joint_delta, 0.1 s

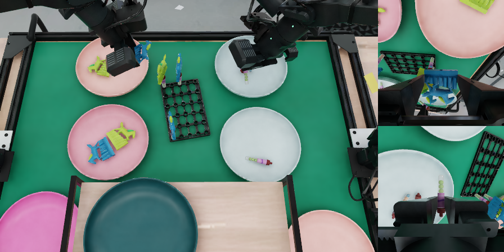R joints -45 98 67 -41 -19 24, 219 -164 87, -2 44 -90, -40 82 41, 10. L joints 40 106 86 -51 14 25, 235 114 121, 1 -39 -92, 98 20 -8, 54. Camera -220 -14 749, 39 -1 -92, -1 -100 0

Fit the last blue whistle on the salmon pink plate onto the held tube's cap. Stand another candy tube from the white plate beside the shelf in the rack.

R521472465553500466490 L497474471547528491460
